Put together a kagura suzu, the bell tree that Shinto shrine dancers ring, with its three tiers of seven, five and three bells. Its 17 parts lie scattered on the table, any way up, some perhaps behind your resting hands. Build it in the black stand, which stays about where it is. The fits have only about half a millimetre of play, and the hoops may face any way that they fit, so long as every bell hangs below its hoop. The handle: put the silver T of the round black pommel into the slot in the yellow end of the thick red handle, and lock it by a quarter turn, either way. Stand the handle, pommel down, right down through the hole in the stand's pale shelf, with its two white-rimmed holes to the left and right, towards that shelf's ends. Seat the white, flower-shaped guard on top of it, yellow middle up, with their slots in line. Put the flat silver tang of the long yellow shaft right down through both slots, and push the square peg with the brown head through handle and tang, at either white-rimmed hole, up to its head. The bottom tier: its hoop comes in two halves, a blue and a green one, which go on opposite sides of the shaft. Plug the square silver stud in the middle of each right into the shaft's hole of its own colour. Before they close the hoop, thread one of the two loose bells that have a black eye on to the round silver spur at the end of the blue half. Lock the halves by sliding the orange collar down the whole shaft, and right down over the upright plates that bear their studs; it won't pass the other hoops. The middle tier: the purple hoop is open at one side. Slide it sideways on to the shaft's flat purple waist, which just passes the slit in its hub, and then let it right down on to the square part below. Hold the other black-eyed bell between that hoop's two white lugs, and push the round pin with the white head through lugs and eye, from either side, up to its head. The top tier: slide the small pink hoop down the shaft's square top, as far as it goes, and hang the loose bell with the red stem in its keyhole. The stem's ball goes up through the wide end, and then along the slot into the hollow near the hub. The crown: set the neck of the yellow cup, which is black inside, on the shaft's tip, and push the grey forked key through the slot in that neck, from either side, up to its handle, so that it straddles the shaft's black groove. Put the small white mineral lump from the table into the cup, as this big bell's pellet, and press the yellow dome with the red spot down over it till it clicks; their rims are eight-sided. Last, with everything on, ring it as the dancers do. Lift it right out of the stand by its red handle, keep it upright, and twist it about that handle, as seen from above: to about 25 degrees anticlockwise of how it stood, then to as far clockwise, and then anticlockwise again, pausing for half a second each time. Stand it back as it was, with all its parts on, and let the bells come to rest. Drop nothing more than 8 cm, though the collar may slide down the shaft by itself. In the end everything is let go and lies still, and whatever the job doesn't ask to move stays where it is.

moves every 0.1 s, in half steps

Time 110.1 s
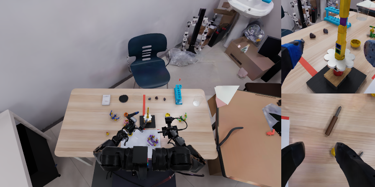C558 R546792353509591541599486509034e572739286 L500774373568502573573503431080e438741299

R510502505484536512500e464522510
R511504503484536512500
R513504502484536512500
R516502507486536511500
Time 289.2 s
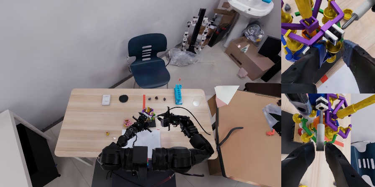C558 R523766366420547539494430572009e581728298 L510774366555551566576502435019e444745293

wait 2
R497500499
R496500498498502501492
R493500497
R492500498
R487498498
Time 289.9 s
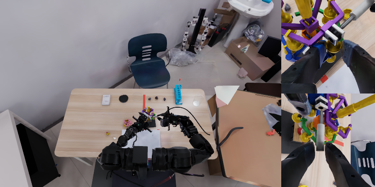C558 R522767367421547539494430571009e581728298 L510774366555551566576502435019e444745293

R486500497
R491500496e506492506
R493498497e506490506
R498500497
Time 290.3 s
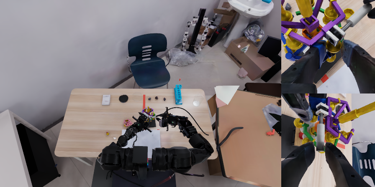C558 R520767366420547538495431572009e581728299 L510775366554552566577502436019e444745293

hold
hold
hold
hold
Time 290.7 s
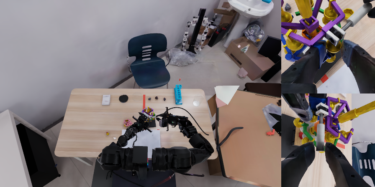C558 R520767366420547538494431572009e581727299 L510774366554552566576502436019e444745293

hold
hold
R496502498499500503492
R492502498498502504492
R492502498
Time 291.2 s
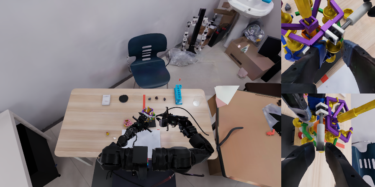C558 R520767366421547539495431572009e581727299 L510774366554552566576502436019e444745293

R495502499
R495500499
R495500499
R495500499
R495500499
R495500499
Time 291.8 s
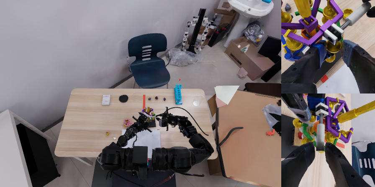C558 R520767366421547539495431572009e581728299 L510774366554551566576502436019e444745293

hold
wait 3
R497498499
R494498501501500497492
R492496502
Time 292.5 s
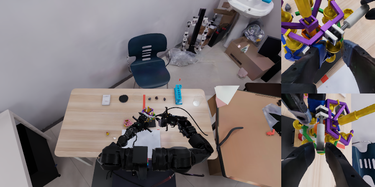C558 R519767366421547539495431572009e581728299 L510774366554551566576502436019e444745293

R493494504501500497492
R498496504
hold
hold
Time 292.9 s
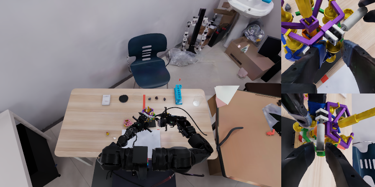C558 R518767366421547539495432573009e580728299 L510774366554551566576502436019e444745293

hold
R497502499
R493504497
R491504496498502501492
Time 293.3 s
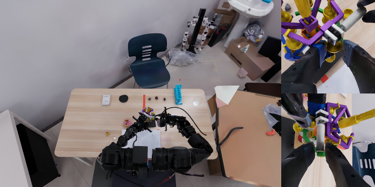C558 R517767366421548539494432573009e580728299 L510774366554551566577502436019e444745293

R491502496
R492500498
R495500496e506490506
Re507488508
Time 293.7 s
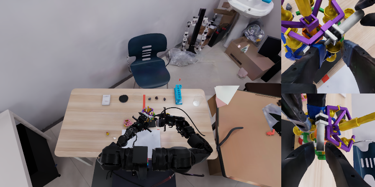C558 R516767366422548540497432574009e580728299 L510775367554552567577503436019e444745293

hold
hold
hold
hold
L502498499500500500514
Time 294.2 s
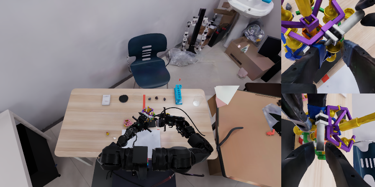C558 R516767365422548540496432573009e580727299 L510775367554552566577503436020e444745293

hold
L500500500500500500519
R504502502 L498500501500500500509
R504502502 L498500501500500500505
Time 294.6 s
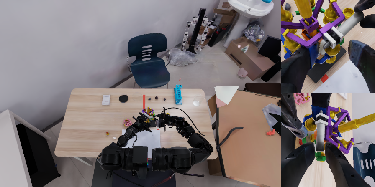C558 R516767365421547539496432573009e581727299 L510775366554552566576502435039e444745293

R504502502
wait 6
R501500502500500500514
hold
R501502502500500500519
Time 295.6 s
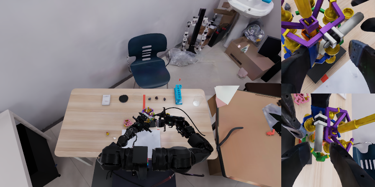C558 R516766365421547539495432573022e581727299 L510775366554552566576502435039e444745293

R500502500500500500509
R500502500500500500505
hold
hold
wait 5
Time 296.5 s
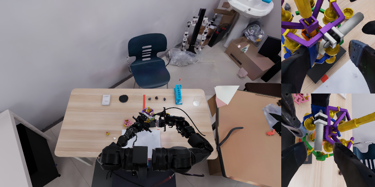C558 R516767365421547539496432573029e581727299 L510775366554552566576502435039e444745293

R521488488 L484490481
R539476476 L468480463498498501500
R546470475503500501540 L469488467497496502540
R537472480509500504540 L480498482496494500540
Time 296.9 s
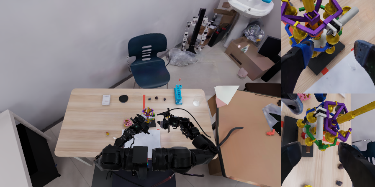C558 R523763362421546540496431572052e585722295 L506771362554551567577502436063e440744289

R535472481513502506537 L469512495491480501531
R536474478516502507518 L453522496486468504512
R521484485511500503507 L449528496484464505500
R507496491 L451528497486464504500
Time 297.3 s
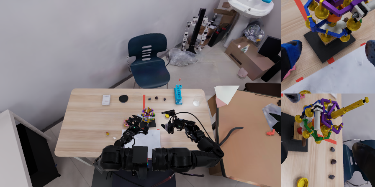C558 R528759359420540544499425566079e589718291 L498775362539558572588499453084e440744286

R498496497 L451532499486464504500
R499496498 L451534499484464505500
L455530499486468504500
L460530496488472503500
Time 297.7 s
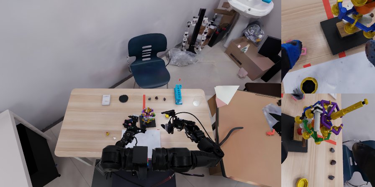C558 R528759359420540544499425566079e589718291 L489779363521563574597498474084e443745283

L472524496490480503500
L481518495492488502500
L482516497492488502500e521506488
L477516497492484502500e524508486
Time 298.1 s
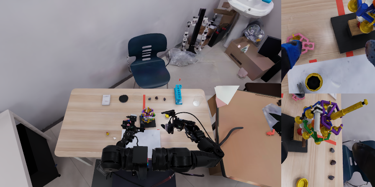C558 R528759359420540544499425566079e589718291 L486781364513566574599498484084e446746282

L468526498489476502500
L454532502486468504500
L447536501484464505500
L450534502486464504500e546510498
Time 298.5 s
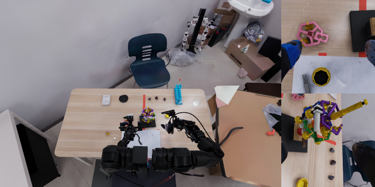C558 R528759359420540544499425566079e589718291 L477786365497572569600500505084e450747282

L455532503488466503500e551510500
L465532500487472501500
L470530497488478503500
L481514500494486501500
